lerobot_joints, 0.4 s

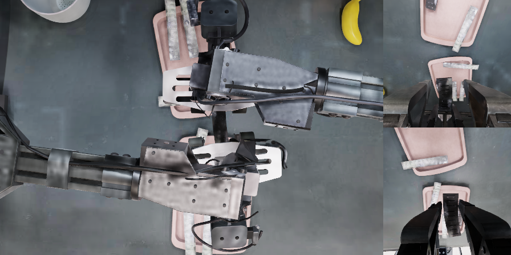R joints -8 18 -14 0 87 81, 66 -30 177, 0 -2 -100, 0 -100 2, 21. L joints -6 33 -35 15 95 78, 3 -32 172, 26 3 -96, -11 99 1, 46. Camera -8 -11 854, 5 3 -100, 2 -100 -3
{"right_j1.pos": -8.5, "right_j2.pos": 17.8, "right_j3.pos": -14.1, "right_j4.pos": -0.4, "right_j5.pos": 86.6, "right_j6.pos": 80.9, "right_grip.pos": 34, "left_j1.pos": -5.8, "left_j2.pos": 32.8, "left_j3.pos": -34.8, "left_j4.pos": 15.4, "left_j5.pos": 95.1, "left_j6.pos": 77.6, "left_grip.pos": 73}

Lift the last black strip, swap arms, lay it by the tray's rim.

{"right_j1.pos": -8.6, "right_j2.pos": 17.3, "right_j3.pos": -14.2, "right_j4.pos": -0.5, "right_j5.pos": 86.4, "right_j6.pos": 81.2, "right_grip.pos": 22, "left_j1.pos": -5.2, "left_j2.pos": 32.2, "left_j3.pos": -33.8, "left_j4.pos": 15.6, "left_j5.pos": 94.7, "left_j6.pos": 78.1, "left_grip.pos": 74}
